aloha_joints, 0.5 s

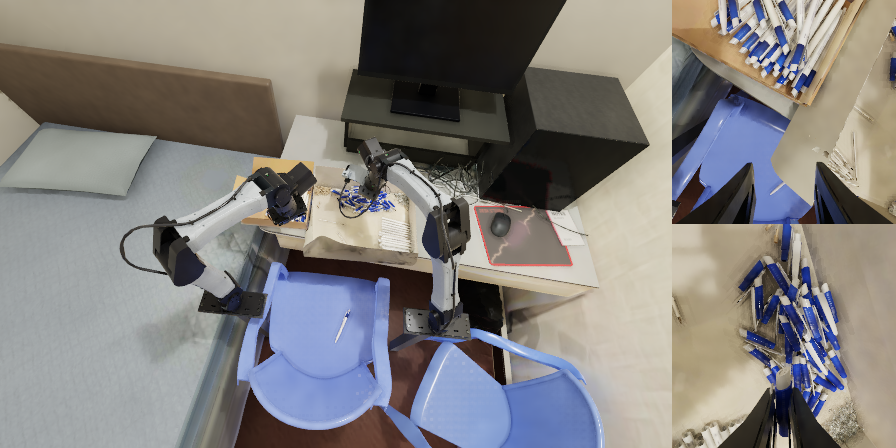R joints 33 120 108 -61 0 -40, 398 -73 388, 25 16 -95, 93 -31 20, 12. L joints -41 85 80 -72 -12 -71, 245 160 446, 30 2 -95, 49 -86 14, 39. Camera -194 -7 1210, 48 3 -87, 10 -100 2
[-0.721, 1.483, 1.392, -1.262, -0.207, -1.240, 0.39, 0.580, 2.088, 1.893, -1.071, 0.008, -0.690, 0.12]

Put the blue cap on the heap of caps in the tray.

[-0.921, 1.368, 1.298, -1.233, -0.145, -1.352, 0.40, 0.545, 2.202, 1.860, -0.894, 0.008, -0.685, 0.00]
